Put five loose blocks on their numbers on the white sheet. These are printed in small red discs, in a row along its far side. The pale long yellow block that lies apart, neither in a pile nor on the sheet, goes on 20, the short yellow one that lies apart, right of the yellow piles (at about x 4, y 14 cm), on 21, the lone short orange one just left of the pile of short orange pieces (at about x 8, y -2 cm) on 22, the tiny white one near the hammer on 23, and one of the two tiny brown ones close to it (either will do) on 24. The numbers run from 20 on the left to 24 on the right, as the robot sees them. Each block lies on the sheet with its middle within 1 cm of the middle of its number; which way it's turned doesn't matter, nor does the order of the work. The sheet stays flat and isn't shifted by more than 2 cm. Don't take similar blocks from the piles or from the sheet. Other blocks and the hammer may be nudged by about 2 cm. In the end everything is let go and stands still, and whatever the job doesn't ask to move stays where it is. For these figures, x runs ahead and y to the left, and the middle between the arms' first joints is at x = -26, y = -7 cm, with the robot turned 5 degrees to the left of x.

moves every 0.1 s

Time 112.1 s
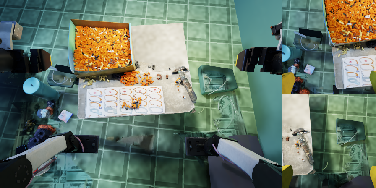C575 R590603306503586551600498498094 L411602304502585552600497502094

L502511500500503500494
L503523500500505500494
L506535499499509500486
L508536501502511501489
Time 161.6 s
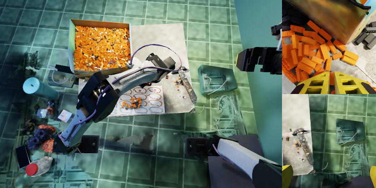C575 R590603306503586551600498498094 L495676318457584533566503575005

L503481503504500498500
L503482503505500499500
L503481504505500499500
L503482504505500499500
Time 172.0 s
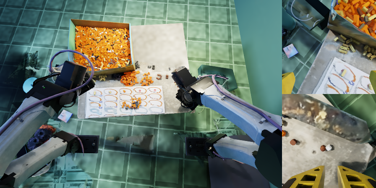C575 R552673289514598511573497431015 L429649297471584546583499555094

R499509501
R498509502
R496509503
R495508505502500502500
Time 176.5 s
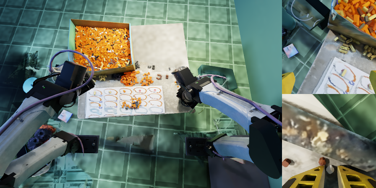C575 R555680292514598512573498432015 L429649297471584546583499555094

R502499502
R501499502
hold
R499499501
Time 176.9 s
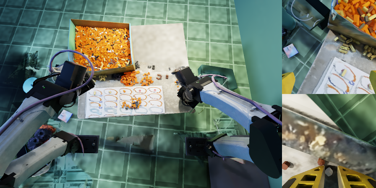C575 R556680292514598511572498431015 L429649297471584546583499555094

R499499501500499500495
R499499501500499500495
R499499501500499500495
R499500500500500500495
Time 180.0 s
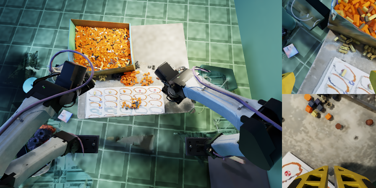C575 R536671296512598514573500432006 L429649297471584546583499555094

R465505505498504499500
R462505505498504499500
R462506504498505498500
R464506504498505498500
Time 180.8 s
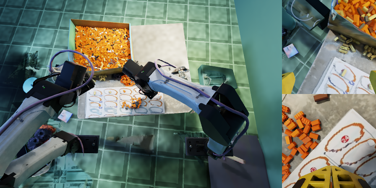C575 R508671302511598515571503429000 L429649297471584546583499555094

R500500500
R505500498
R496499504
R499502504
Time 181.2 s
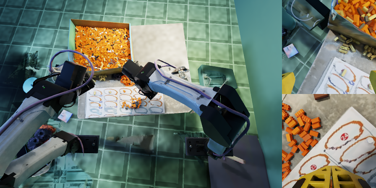C575 R508670301510598515570503429000 L429649297471584546583499555094

R502504502
R501504502
R509505500499501499514
R517506497498502499509
R526508493498504498516
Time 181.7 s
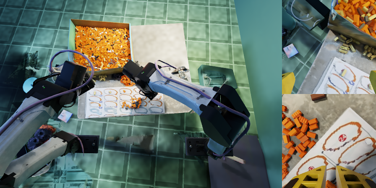C575 R510671300512598513570501429013 L429649297471584546583499555094

R533506490498505499510
R523500494499504501507
R519500496500503502505
R516503497500503502505
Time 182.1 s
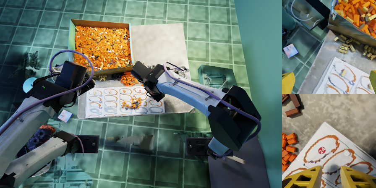C575 R518672298514598512567499426024 L429649297471584546583499555094

R518506494499503501500
R513508495498503501500
R507509497
R504510498499502501500
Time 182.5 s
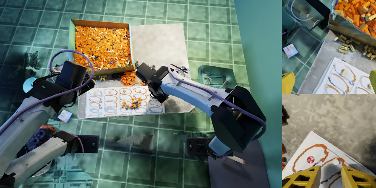C575 R522674297515598510565498424025 L429649297471584546583499555094

R503508498
R503509498
R503512497
R504512497
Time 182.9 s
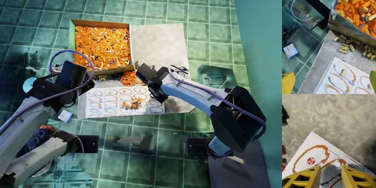C575 R522675297514598511565499424025 L429649297471584546583499555094

R504513496
R504514497
R505514496
R505514496497502500500
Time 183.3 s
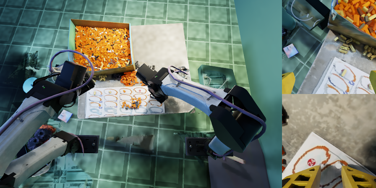C575 R522676298513598512565500424025 L429649297471584546583499555094

R505513496497502500500
R505512495497502499500
R504511495497501499500
R504511495497501499500
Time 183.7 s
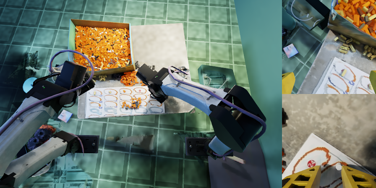C575 R522677298513598512565501424025 L429649297471584546583499555094

R505511495497501499500
R504509495497501499500
R502505497
hold
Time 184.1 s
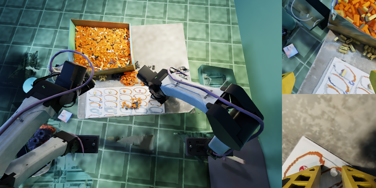C575 R523679297515598510564498424025 L429649297471584546583499555094

hold
hold
R501500498
R503499497
R503499497
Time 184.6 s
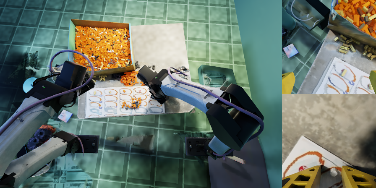C575 R523679296514599509564498423025 L429649297471584546583499555094

R503499498
R503499498500500500495
R503499498500500500495
R503499498500500500492
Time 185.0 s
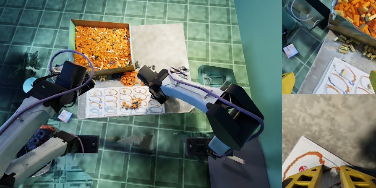C575 R523679296514599510564498423020 L429649297471584546583499555094

R503499497500500500492
R502499498500500500492
R502499498500500500493
R501499498499500499495
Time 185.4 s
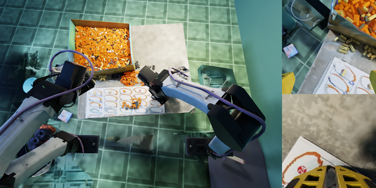C575 R523679296514599510564499423009 L429649297471584546583499555094

R501499499499500500495
R501499499500500500495
R500499499500500500495
R500499499500500499495
R500494499500500499506
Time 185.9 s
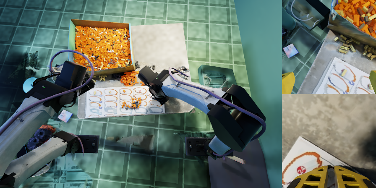C575 R523679296514599510564499423007 L429649297471584546583499555094

R500490500
R496483501
R491476503
R488478507502500502500
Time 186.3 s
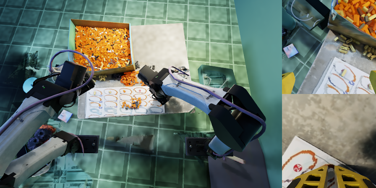C575 R524677295516598507563495423007 L429649297471584546583499555094

R490483507503500503500
R493490504
R493491504502499502500
R492491505503499503500
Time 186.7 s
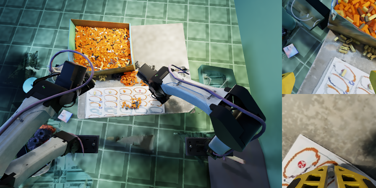C575 R524676295517598507563494423007 L429649297471584546583499555094

R492491505503499503500
R492491505503499503500
R492492505503499502500
R494495503
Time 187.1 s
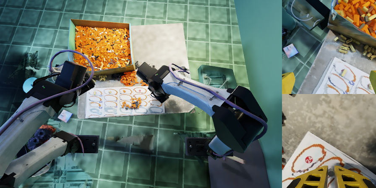C575 R522673297514599509564498423007 L429649297471584546583499555094

R498499501
hold
R502501500
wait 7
R491501502500501500500
R481501505500502500500
R467501508500504500500
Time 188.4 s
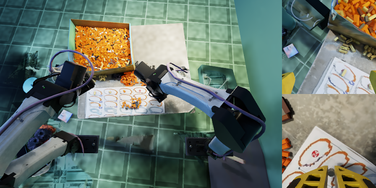C575 R518672298513599510564500423007 L429649297471584546583499555094

R458504510499505499500
R466507506498505498500
R472509504497506497500
R479510502497506497500
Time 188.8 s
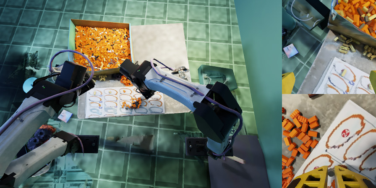C575 R506671301513599511561501421007 L429649297471584546583499555094

R480511503497505497500
R483511501497504497500
R488510500497503497500
R493513499497503498500
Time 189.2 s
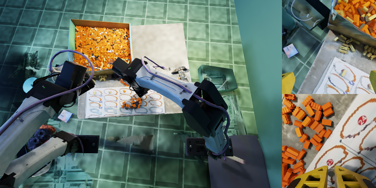C575 R500672303513599510558501419007 L429649297471584546583499555094

R496516498498502498500
R497519497498502498500
R496520498498501498500
R495521499
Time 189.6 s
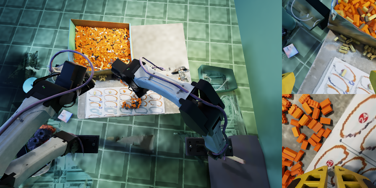C575 R499674303515598509557499418007 L429649297471584546583499555094

R495521500
R495518501
R495515500
R496513500
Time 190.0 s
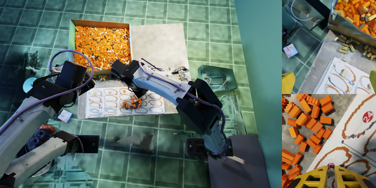C575 R499676303515598509557499418007 L429649297471584546583499555094

R496512500
R497512500
R497512500
R497510500
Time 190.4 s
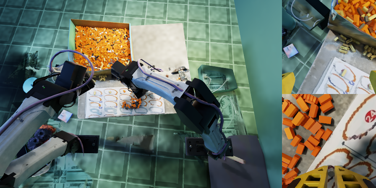C575 R499678302516598508557498418007 L429649297471584546583499555094

R497504500
R497500501
R498499501
hold
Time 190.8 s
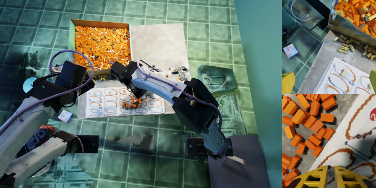C575 R498679303516598509557498418007 L429649297471584546583499555094

hold
hold
R500500499499501500516
R500500499499501500516
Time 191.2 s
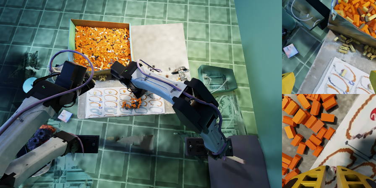C575 R498679303515598509557499418017 L429649297471584546583499555094

R500500499499501500510
R502501498
R502501498
R502501498
R502493498
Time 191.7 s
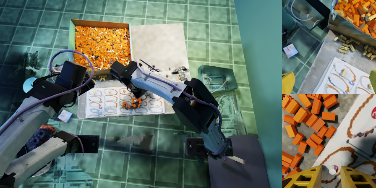C575 R498679303515599508556498417022 L429649297471584546583499555094

R503485499
R514477498500501498500
R524472498501503498500
R538475495502504498500
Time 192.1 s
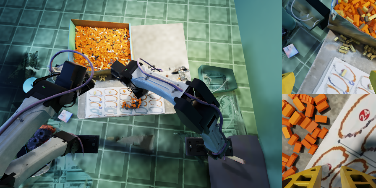C575 R501676301517598506556495417022 L429649297471584546583499555094

R547478496503504498500
R548484499504504498500
R545490502506504498500
R543493503507503498500
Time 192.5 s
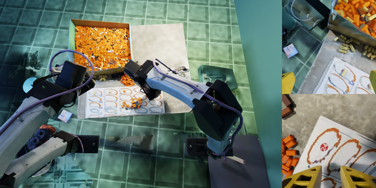C575 R514673298521598504551493414022 L429649297471584546583499555094

R542493503507502499500
R543491504507501499500
R543491505508501499500
R543492504507500499500
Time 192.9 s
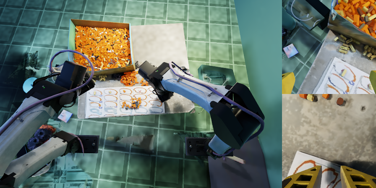C575 R530673296524597504545493411022 L429649297471584546583499555094

R543493503507500498500
R542494504507500498500
R538494503507500498500
R530494504506499498500
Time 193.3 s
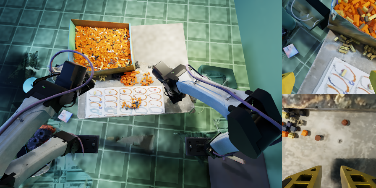C575 R542673295526596505542494409022 L429649297471584546583499555094

R525495505506498498500
R522495505505498498500
R521496503505498498500
R518495503505498498500
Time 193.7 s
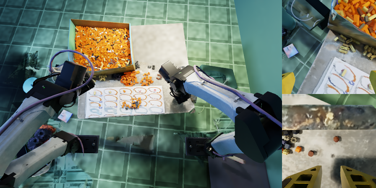C575 R548673295527596506541494409022 L429649297471584546583499555094

R516495503505498499500
R515494504505498499500
R515495504505499499500
R515495503505499498500
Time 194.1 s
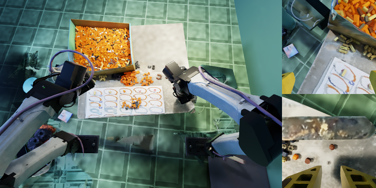C575 R551673295527596507540495408022 L429649297471584546583499555094

R514495503504498498500
R511495503504498498500
R508495504504498499500
R506495503504498499500
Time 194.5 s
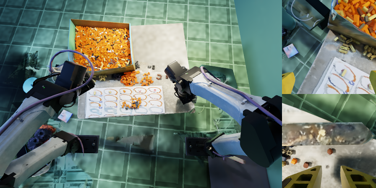C575 R553673295528596507540495408022 L429649297471584546583499555094

R506495503504498499500
R506495503504498499500
R506495502504498499500
R506496502503499499500
R504498502
